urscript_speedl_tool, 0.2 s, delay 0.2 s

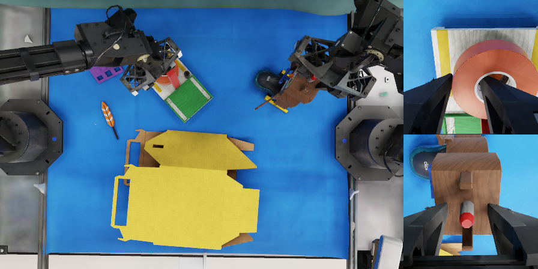R 241 543 129, 0 100 0, 84 0 -54, 36. L -116 671 170, -2 100 0, 75 2 66, 24. Camera 722, 0 100 2, 100 0 0

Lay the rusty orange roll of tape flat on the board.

speedl(in_tool([0.000, 0.005, 0.000, 0.02, 0.01, 0.05]), a=5) # right
rq_move(117) # right
speedl(in_tool([0.000, 0.004, 0.025, 0.00, 0.00, 0.00]), a=5) # left
rq_move(255) # left
